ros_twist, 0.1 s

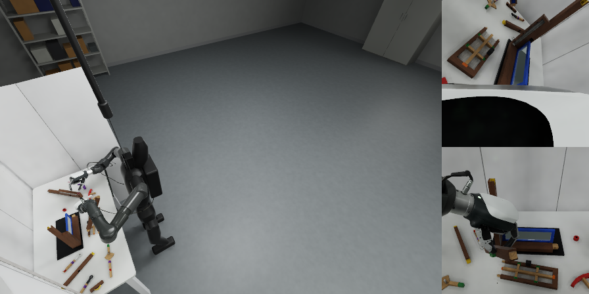R 444 -223 207, 33 82 -47, 71 11 69, 43, tips -61 120 175, -55 187 167, -41 122 106, -58 127 97, -85 124 93. L 342 87 259, -14 11 -98, 43 -89 -16, 19, tips -6 133 184, -6 172 179, 5 124 115, 24 130 113, 45 130 116. Camera -29 1224 1692, -37 -59 -72, -84 53 0

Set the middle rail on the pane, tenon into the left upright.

right_twist: {linear: {x: 0.010, y: 0.015, z: 0.086}, angular: {x: -0.34, y: -0.04, z: 0.19}}
right_gripper: {position: 0.050}
right_thumb: {thumb_x: 0.000, thumb_y: 0.000, thumb_z: 0.000}
right_index: {index_x: 0.000, index_y: 0.000, index_z: 0.000}
right_middle: {middle_x: 0.000, middle_y: 0.000, middle_z: 0.000}
right_ring: {ring_x: 0.000, ring_y: 0.000, ring_z: 0.000}
right_little: {little_x: 0.000, little_y: 0.000, little_z: 0.000}
left_twist: {linear: {x: 0.097, y: -0.109, z: 0.031}, angular: {x: -0.26, y: 0.22, z: 0.22}}
left_gripper: {position: 0.000}
left_thumb: {thumb_x: 0.000, thumb_y: 0.000, thumb_z: 0.000}
left_index: {index_x: 0.000, index_y: 0.000, index_z: 0.000}
left_middle: {middle_x: 0.000, middle_y: 0.000, middle_z: 0.000}
left_ring: {ring_x: 0.000, ring_y: 0.000, ring_z: 0.000}
left_little: {little_x: 0.000, little_y: 0.000, little_z: 0.000}
